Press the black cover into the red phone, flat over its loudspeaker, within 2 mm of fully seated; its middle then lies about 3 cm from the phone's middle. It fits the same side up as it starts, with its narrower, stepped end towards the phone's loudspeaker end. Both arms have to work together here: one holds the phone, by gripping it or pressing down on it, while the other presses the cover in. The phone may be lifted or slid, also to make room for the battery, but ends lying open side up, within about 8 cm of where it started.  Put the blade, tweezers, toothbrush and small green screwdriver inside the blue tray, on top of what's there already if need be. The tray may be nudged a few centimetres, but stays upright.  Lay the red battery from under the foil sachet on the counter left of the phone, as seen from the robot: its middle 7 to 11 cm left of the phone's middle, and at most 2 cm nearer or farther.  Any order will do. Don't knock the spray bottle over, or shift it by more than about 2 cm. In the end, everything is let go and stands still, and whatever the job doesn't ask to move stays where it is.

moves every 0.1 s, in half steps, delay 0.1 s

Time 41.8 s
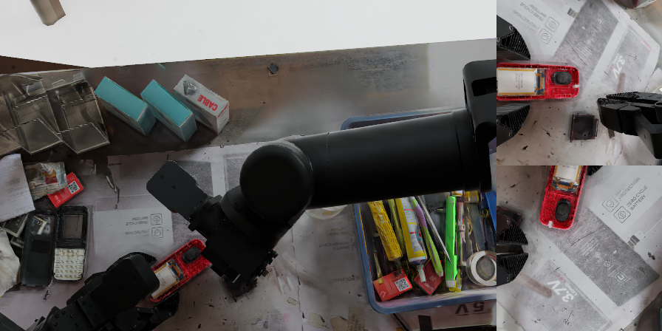C578 R495721263501600500566500575010e567623274 L466726253541587529557500418055e408628170

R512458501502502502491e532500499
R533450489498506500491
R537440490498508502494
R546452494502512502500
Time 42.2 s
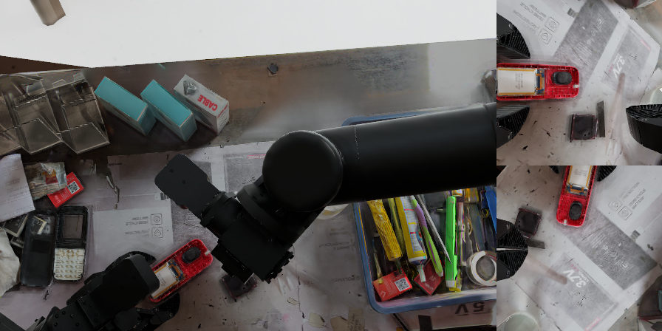C578 R501710263501600500569500573000e576622275 L466726253541587529557500418057e408628170

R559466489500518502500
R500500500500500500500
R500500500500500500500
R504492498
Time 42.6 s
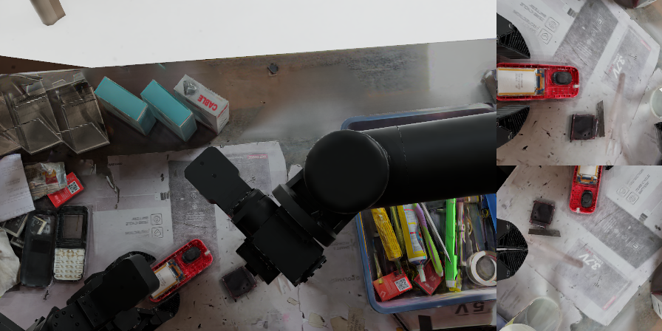C578 R506707263500600501572499569000e584621274 L466726253541587529557500418057e408628170

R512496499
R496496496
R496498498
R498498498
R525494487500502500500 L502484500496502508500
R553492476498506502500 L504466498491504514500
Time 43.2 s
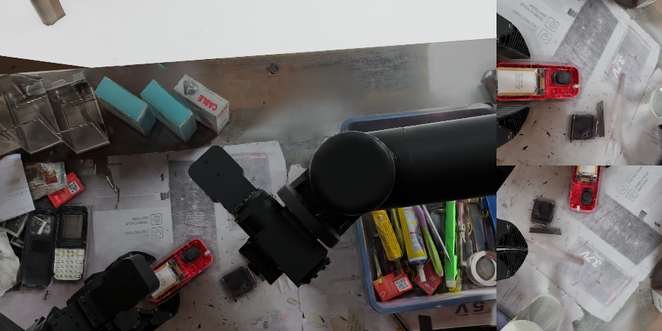C578 R508707262500600501574499568000e587620273 L466726252540588528557500418057e408628171

R565494473498508502500 L514454507493504514500
R565494471500506500500e565478485 L532470505491506516500
R566494469500506500500e563472487 L554486504489506518500
R567492475500506500500 L564490505491506516500
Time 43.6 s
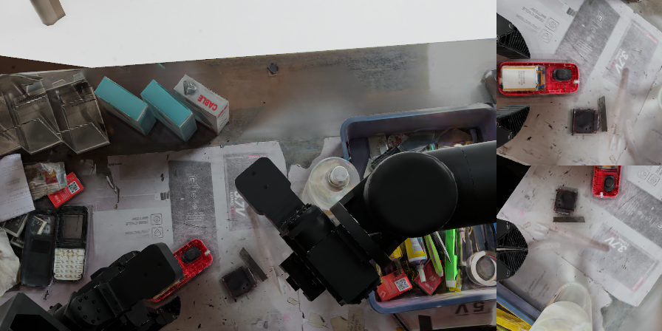C578 R520705257500600500577500564000e599618269 L468720252528594519555501416057e409633178

R567492475500506500500 L568490505491508516500
R565492473498506500500 L566494503489508518500
R566494469498506500500 L568496507491508516500
R537498482 L572502491487506519500e645568515
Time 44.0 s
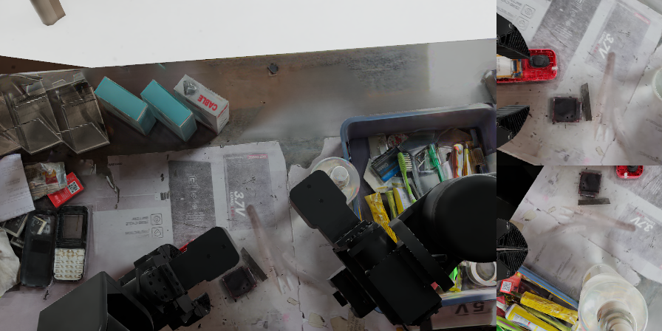C578 R536704252500600501580500560000e612614264 L478720253518598512551501414057e421646193

R511500488 L579498488485508523500e649560521
Re500486510 L581496488485508523500e647550521
Re497484512 L579494488487508521500e638538508
L563496489491506518500e610522495
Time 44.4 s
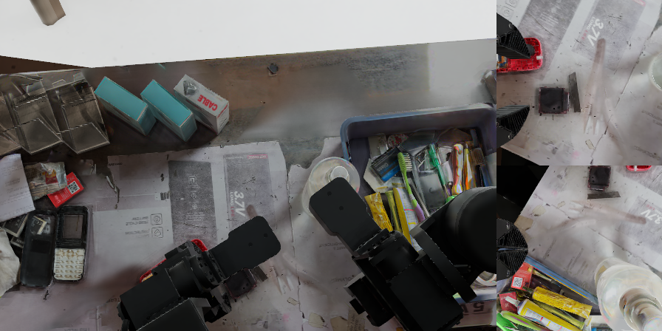C578 R537704250500600500581500559000e615612262 L485720253509599506550500413057e435652194

L541506490493504512500e577510486
L516516495494500506500
L506514500
L508510500e533498476
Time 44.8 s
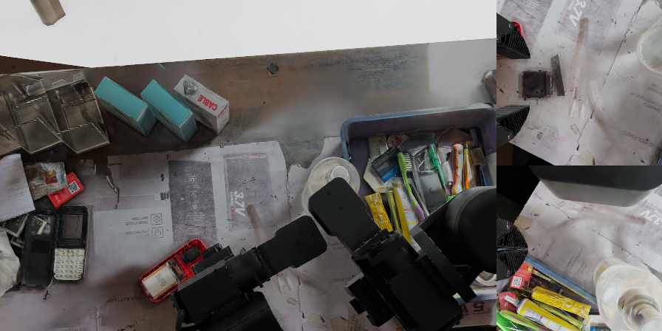C578 R537704251500600500580500560000e615611263 L493721251502600501547499412057e451655192

Re498486510 L508510502500502502500e540496468
Re497484512 L508510494
L506510500498500504500
L506508500e527498489
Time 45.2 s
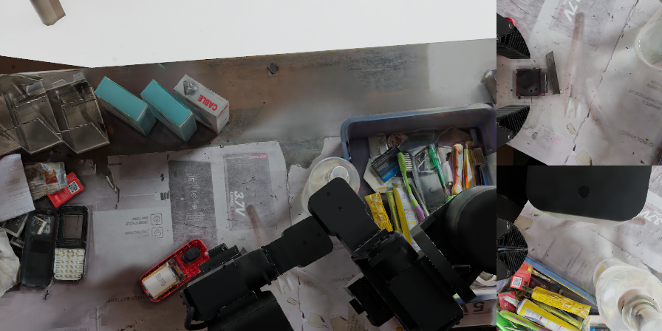C578 R537704251500600500580500560000e615610264 L494723251501600500546500411057e456655189

L504502502e519496487
hold
hold
hold
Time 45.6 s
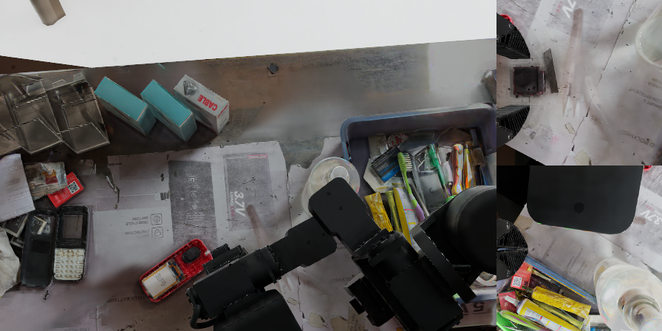C578 R537704251500600500580500560000e614610264 L494724251500600499546500411057e458654188

hold
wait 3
L500506502
L500510502
L500512500
